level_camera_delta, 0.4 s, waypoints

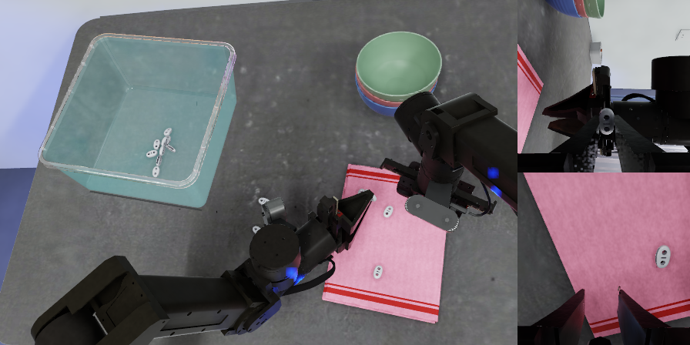R 161 787 346, 1 100 -1, -84 1 54, 25. L 55 703 324, 77 8 64, 6 -100 6, 11. Camera 844, -13 87 48, 99 15 0

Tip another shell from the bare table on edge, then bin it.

R500500500500500500501 L500494500502500498489
